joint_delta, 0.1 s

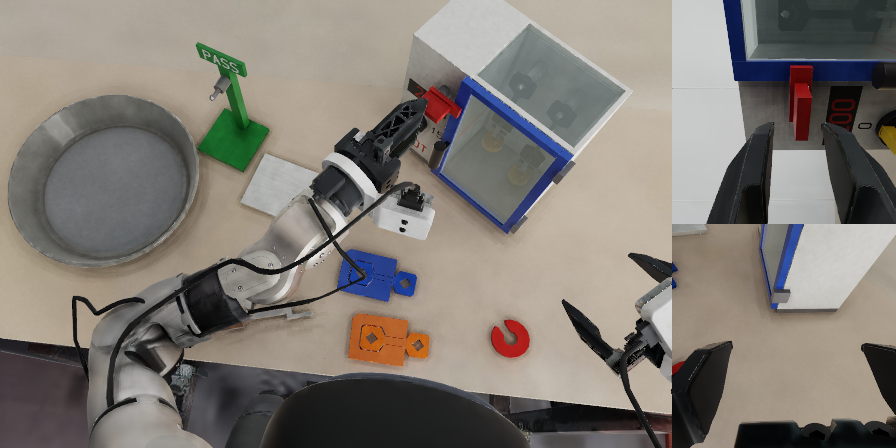R joints 9 -49 -26 -24 24 25 52, 270 -212 105, 66 54 -51, 72 -66 23, 81. L joints -44 37 -46 -16 45 26 -12, 391 10 171, 85 -53 -1, -1 1 -100, 27. Camera 72 32 681, 34 7 -94, 19 -98 0

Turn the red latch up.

L484486499540489478511495
